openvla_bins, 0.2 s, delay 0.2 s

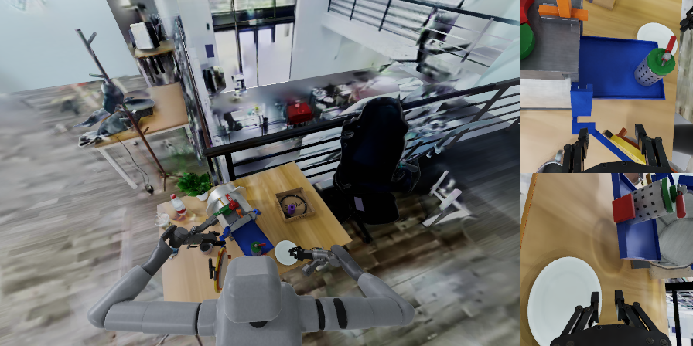R 184 470 1153, -84 12 53, -32 -90 -29, 19. L -215 358 1071, 59 26 76, 62 46 -64, 59. Camera 1292, -1 -65 -76

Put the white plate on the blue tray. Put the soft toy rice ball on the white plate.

144 139 137 146 133 121 67 104 134 134 122 116 116 237
